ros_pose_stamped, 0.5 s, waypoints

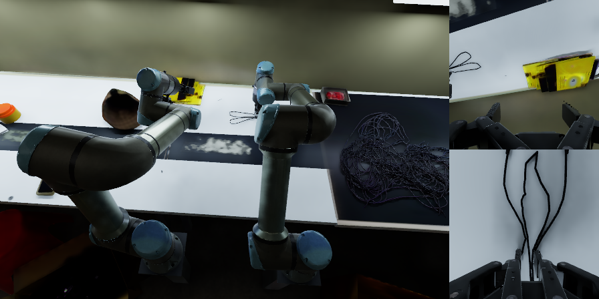R 728 -110 19, 0 0 -100, -100 0 0, 21. L 647 254 258, 66 -18 -73, 26 97 0, 88. Camera -199 31 1067, 55 1 -84, 6 -100 2
right_pose: {position: {x: 0.7284, y: -0.1100, z: 0.0192}, orientation: {x: -0.708, y: 0.706, z: 0.001, w: 0.001}}
right_gripper: {position: 0.0209}
left_pose: {position: {x: 0.6469, y: 0.2540, z: 0.2577}, orientation: {x: 0.123, y: 0.922, z: -0.048, w: 0.364}}
left_gripper: {position: 0.0876}

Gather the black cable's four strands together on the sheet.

right_pose: {position: {x: 0.7276, y: -0.1108, z: 0.0190}, orientation: {x: -0.708, y: 0.706, z: 0.002, w: -0.003}}
right_gripper: {position: 0.0200}
left_pose: {position: {x: 0.6469, y: 0.2541, z: 0.2578}, orientation: {x: 0.123, y: 0.921, z: -0.048, w: 0.365}}
